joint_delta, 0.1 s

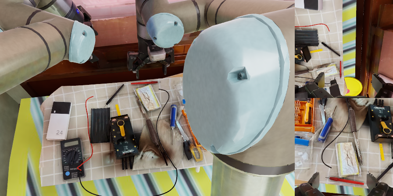R joints 101 -60 101 -116 -88 1, 492 -66 84, -27 -2 -96, -17 98 3, 88. L joints 65 -74 111 -136 -110 64, 530 100 198, 0 -37 -93, 100 0 0, 87. Camera 70 -3 840, 41 -6 -91, -7 -100 3

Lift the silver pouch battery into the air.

R536541493487486526500 L500500500500500500501
